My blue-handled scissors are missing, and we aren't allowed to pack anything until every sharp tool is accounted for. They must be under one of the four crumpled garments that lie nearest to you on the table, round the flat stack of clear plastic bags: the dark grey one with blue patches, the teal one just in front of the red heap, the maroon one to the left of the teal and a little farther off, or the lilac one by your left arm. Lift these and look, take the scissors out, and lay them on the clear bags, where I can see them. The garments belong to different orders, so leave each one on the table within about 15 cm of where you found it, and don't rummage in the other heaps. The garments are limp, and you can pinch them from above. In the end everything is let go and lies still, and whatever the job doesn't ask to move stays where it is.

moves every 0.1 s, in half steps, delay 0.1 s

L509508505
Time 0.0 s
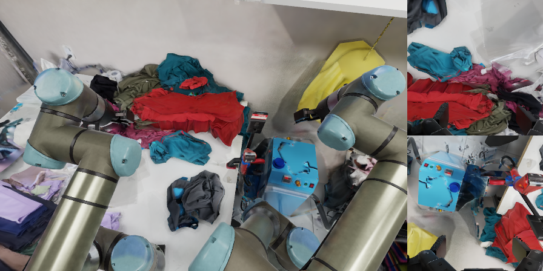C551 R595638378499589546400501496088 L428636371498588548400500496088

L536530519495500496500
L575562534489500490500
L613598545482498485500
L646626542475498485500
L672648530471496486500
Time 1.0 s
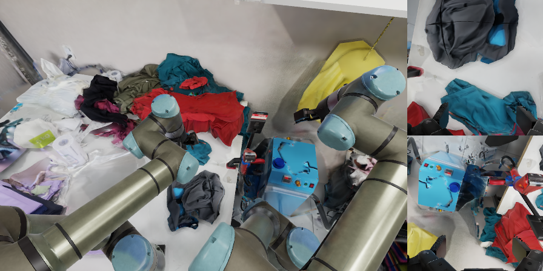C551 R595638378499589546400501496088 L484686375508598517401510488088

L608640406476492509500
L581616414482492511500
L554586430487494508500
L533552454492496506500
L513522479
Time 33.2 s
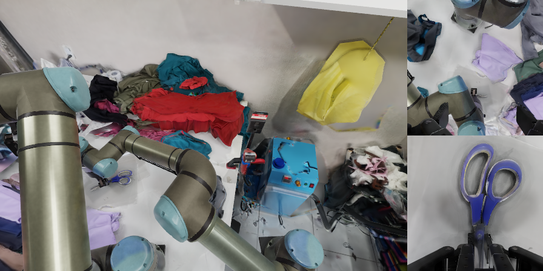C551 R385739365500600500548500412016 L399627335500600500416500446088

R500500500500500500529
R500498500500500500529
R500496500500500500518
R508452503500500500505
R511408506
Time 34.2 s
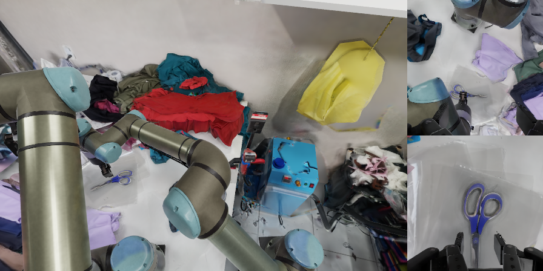C551 R396718370500600499548499413044 L399627335500600500416500446088

R581410543
R582412545
R581412543
R581412543
R581412543
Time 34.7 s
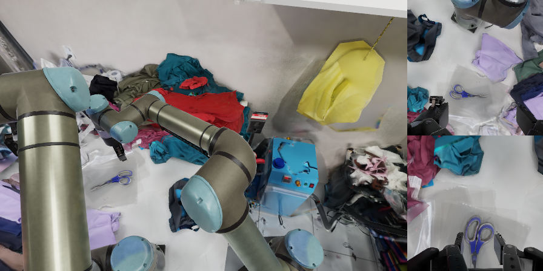C551 R413700379500600499548499413044 L399627335500600500416500446088

R552442528
R521472513
R500496500
hold
hold
R499496502
R499496502
R500496500
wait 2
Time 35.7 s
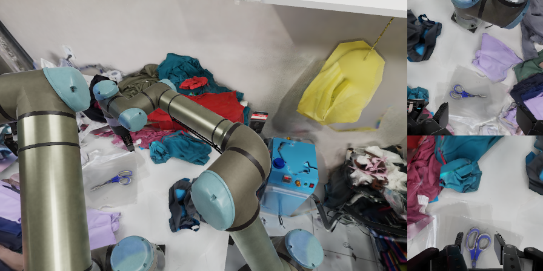C551 R423689384500600500548500412044 L399627335500600500416500446088

hold
hold
hold
hold
hold
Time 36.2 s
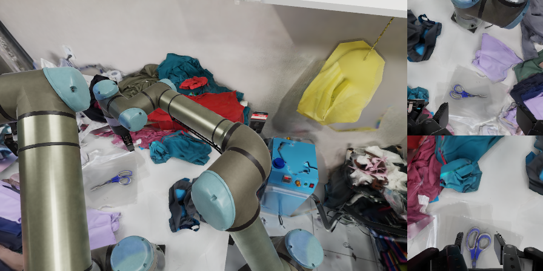C551 R423689384500600500548500412044 L399627335500600500416500446088

hold
hold
hold
hold
hold
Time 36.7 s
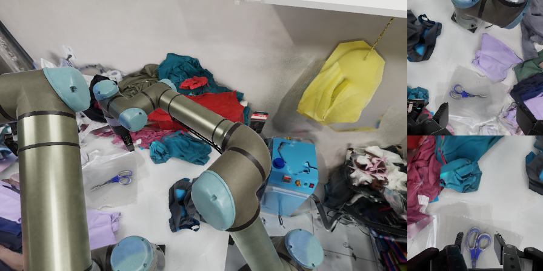C551 R423689384500600500548500412044 L399627335500600500416500446088

hold
hold
hold
hold
hold
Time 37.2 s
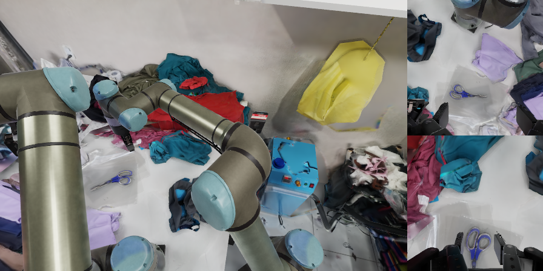C551 R423689384500600500548500412044 L399627335500600500416500446088

done
